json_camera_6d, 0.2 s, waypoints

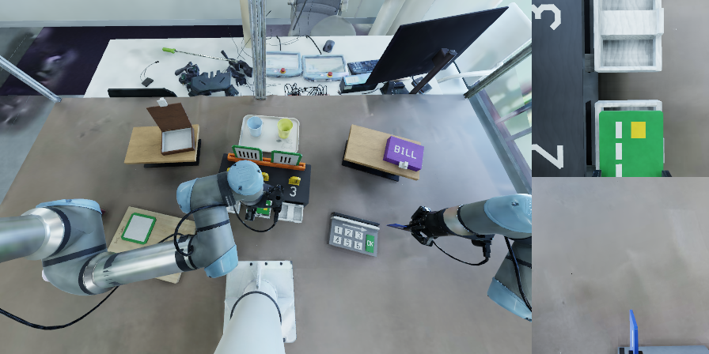R 517 184 639, 0 37 93, -27 90 -35, 3. L -44 108 678, 1 35 94, -15 93 -35, 53. Camera 802, -1 -35 -94
{"right": {"position": [0.517, 0.184, 0.639], "rotation": [0.962, 0.251, -0.103, -0.272, 0.895, -0.354], "gripper": 0.003}, "left": {"position": [-0.044, 0.108, 0.678], "rotation": [0.988, 0.140, -0.062, -0.152, 0.926, -0.345], "gripper": 0.053}}

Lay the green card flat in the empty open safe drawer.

{"right": {"position": [0.517, 0.184, 0.639], "rotation": [0.962, 0.251, -0.105, -0.272, 0.895, -0.354], "gripper": 0.000}, "left": {"position": [-0.044, 0.112, 0.687], "rotation": [0.988, 0.139, -0.062, -0.152, 0.926, -0.346], "gripper": 0.013}}
